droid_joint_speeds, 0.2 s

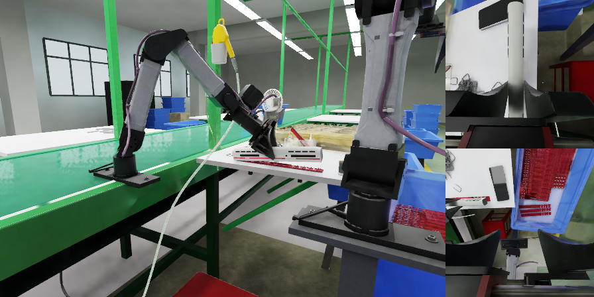R joints -12 86 110 -86 -5 -10, 280 -363 298, 46 -2 -89, -2 -100 1, 87. L joints -37 108 62 4 31 45, 332 -26 47, 19 -79 -58, -96 -2 -28, 33. Camera -467 -307 226, 84 51 -19, 52 -86 0

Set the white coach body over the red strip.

[0.00, 0.00, 0.00, 0.00, 0.00, 0.00, 0.00, -0.04, 0.08, 0.01, 0.09, -0.02, -0.03, 1.00]
